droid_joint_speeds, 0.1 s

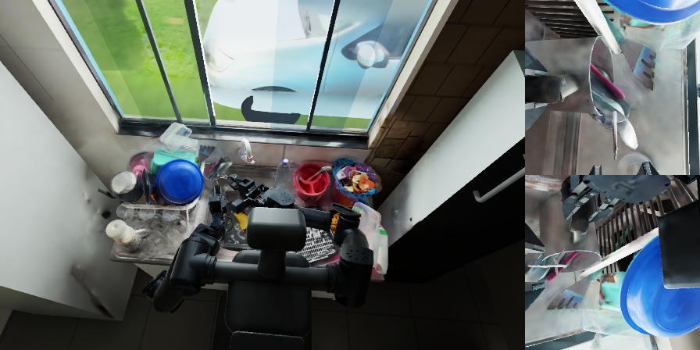R joints -47 -17 83 -95 27 23 6, 476 192 263, 55 79 -27, 34 8 94, 30. L joints 15 28 -19 -105 25 -3 33, 468 266 170, 97 17 -16, 17 -99 0, 23. Camera -182 21 1385, 53 2 -85, 7 -100 1

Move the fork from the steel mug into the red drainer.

[-0.04, 0.18, 0.00, 0.27, -0.04, -0.08, -0.04, 0.72, 0.00, 0.00, 0.00, 0.00, 0.00, 0.00, 0.00, 0.85]
